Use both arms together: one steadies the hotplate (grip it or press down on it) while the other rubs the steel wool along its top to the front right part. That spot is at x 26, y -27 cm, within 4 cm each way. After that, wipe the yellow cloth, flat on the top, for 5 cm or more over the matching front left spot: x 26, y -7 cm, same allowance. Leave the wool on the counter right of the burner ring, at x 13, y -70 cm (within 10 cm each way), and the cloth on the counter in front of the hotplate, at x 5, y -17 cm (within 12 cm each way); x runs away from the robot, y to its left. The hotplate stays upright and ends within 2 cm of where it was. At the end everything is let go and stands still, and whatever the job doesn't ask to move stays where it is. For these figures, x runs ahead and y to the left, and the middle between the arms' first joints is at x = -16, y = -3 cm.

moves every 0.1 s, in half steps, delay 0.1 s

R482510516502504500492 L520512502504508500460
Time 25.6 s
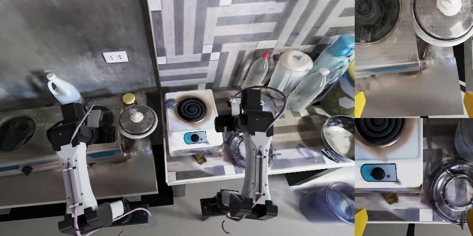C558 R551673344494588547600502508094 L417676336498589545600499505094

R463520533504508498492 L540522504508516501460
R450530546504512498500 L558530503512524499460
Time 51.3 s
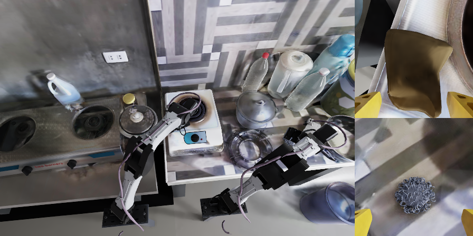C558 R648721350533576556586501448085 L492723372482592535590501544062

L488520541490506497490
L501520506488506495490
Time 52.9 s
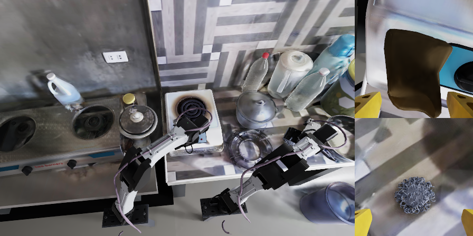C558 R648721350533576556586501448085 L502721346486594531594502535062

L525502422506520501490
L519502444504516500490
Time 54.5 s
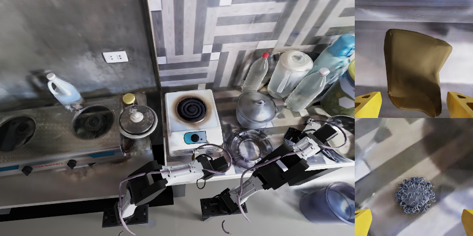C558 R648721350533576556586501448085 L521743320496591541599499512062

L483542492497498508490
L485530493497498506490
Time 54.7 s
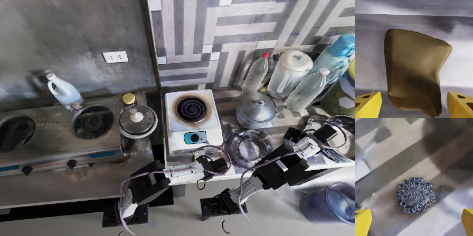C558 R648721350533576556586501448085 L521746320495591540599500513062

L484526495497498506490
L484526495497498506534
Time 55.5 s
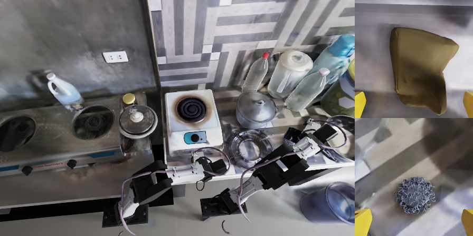C558 R648721350533576556586501448085 L519749319491592539599503514093

L513426515505502494500
L497404516511502491500
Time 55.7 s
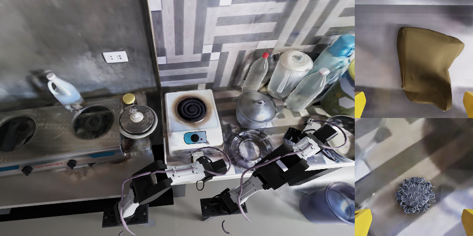C558 R648721350533576556586501448085 L518748319489592539599506514093

L476382518517502490500
L462362519521502488500
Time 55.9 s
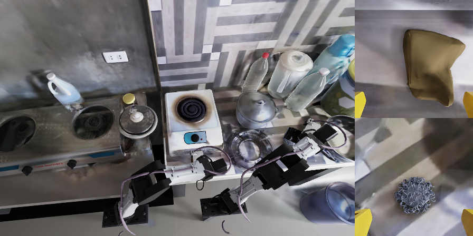C558 R648721350533576556586501448085 L517743319488591539599506514093

L446364515521502494500
L459408512514502497500
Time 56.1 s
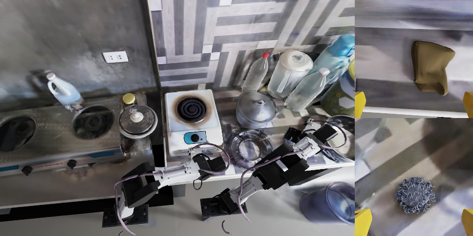C558 R648721350533576556586501448085 L514733320491589544599503514093

L477448512510502499500
L485476511
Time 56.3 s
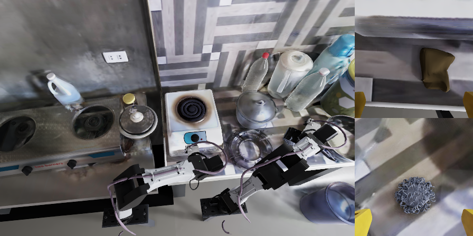C558 R648721350533576556586501448085 L512726320492588547599502514093

L487482509
L489482507
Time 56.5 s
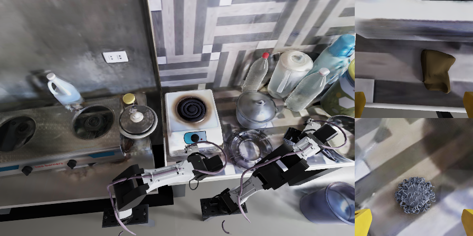C558 R648721350533576556586501448085 L511726320491587548599502514093

L491480507
L491482507
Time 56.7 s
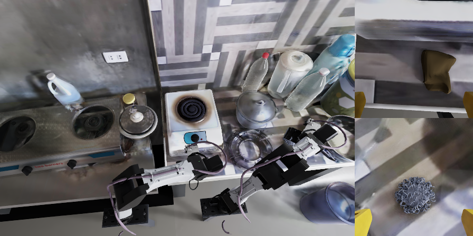C558 R648721350533576556586501448085 L511726320491587548599502514093

L495484506
L498490502
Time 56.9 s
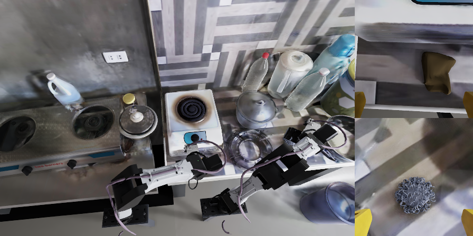C558 R648721350533576556586501448085 L510725321492587549599502513093

hold
hold
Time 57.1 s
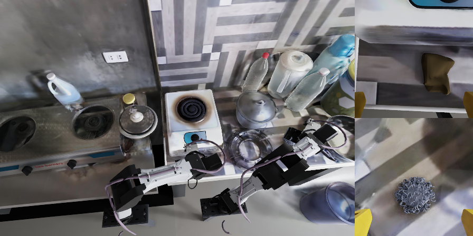C558 R648721350533576556586501448085 L510724321492587549599501513093

hold
hold
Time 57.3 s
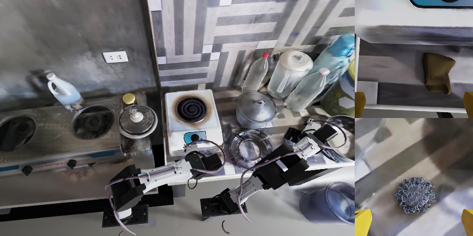C558 R648721350533576556586501448085 L510724321492587549599502513093

hold
hold
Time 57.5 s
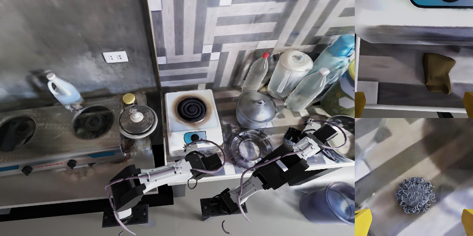C558 R648721350533576556586501448085 L510724321492587549599502513093

hold
hold
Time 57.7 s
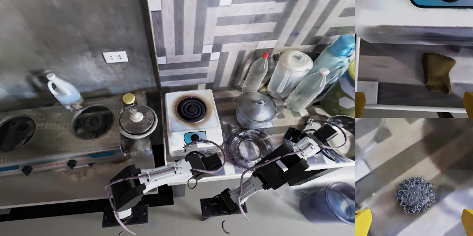C558 R648721350533576556586501448085 L510724321492587549599502513093

hold
hold
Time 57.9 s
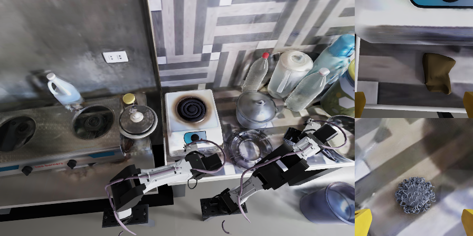C558 R648721350533576556586501448085 L510724321492587549599502513093

hold
hold
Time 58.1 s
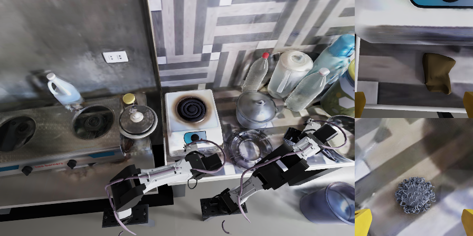C558 R648721350533576556586501448085 L510724321492587549599502513093

hold
hold
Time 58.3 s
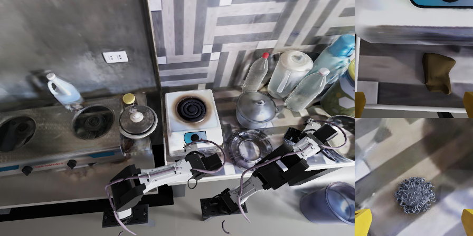C558 R648721350533576556586501448085 L510724321492587549599502513093

hold
hold
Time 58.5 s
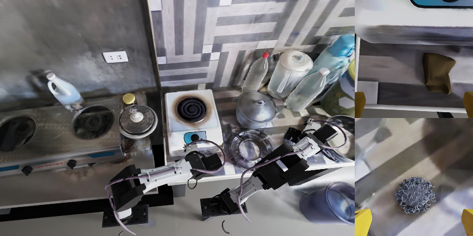C558 R648721350533576556586501448085 L510724321492587549599502513093

done
